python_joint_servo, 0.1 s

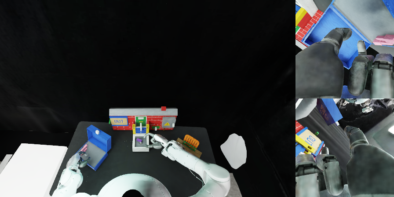R joints 69 -46 -4 83 -58 -16 27, 465 -39 169, -9 93 -36, -99 -11 -3, 52, tips -58 -60 201, -55 -123 201, -26 -72 102, -8 -80 92, 10 -88 83. L joints -30 -39 107 120 -103 -3 -30, 364 372 114, 51 -38 -77, 55 83 -5, 21, tips -43 82 191, -43 112 191, -23 77 100, -6 82 91, 13 89 80. Camera -47 -36 1183, 68 -1 -73, 2 -100 3
right.servo_j([1.209, -0.808, -0.074, 1.452, -1.013, -0.271, 0.477])
right.gripper.move(0.052)
right.move_thumb(-0.058, -0.060, 0.201)
right.move_index(-0.055, -0.123, 0.201)
right.move_middle(-0.026, -0.072, 0.102)
right.move_ring(-0.008, -0.080, 0.092)
right.move_little(0.010, -0.088, 0.083)
left.servo_j([-0.520, -0.687, 1.871, 2.100, -1.804, -0.051, -0.518])
left.gripper.move(0.021)
left.move_thumb(-0.043, 0.082, 0.191)
left.move_index(-0.043, 0.112, 0.191)
left.move_middle(-0.023, 0.077, 0.100)
left.move_ring(-0.006, 0.082, 0.091)
left.move_little(0.013, 0.089, 0.080)

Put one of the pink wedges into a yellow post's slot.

right.gripper.move(0.054)
right.move_thumb(-0.058, -0.061, 0.201)
left.servo_j([-0.408, -0.723, 1.851, 1.943, -1.829, -0.069, -0.533])
left.gripper.move(0.022)
left.move_ring(-0.006, 0.082, 0.090)
